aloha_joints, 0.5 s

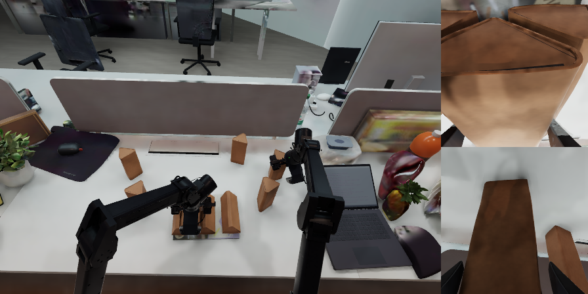R joints -8 131 126 -56 -13 158, 560 -345 134, 47 16 -87, -30 95 1, 85. L joints -45 117 96 -56 -19 135, 356 35 83, 32 7 -94, -6 100 5, 70. Camera -72 -56 878, 69 -2 -72, 1 -100 3
[-0.791, 2.038, 1.668, -0.977, -0.324, 2.348, 0.80, -0.142, 2.284, 2.195, -0.977, -0.227, 2.755, 0.97]

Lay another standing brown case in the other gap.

[-0.788, 2.042, 1.674, -0.981, -0.313, 2.340, 0.89, -0.142, 2.286, 2.184, -0.964, -0.225, 2.758, 0.57]
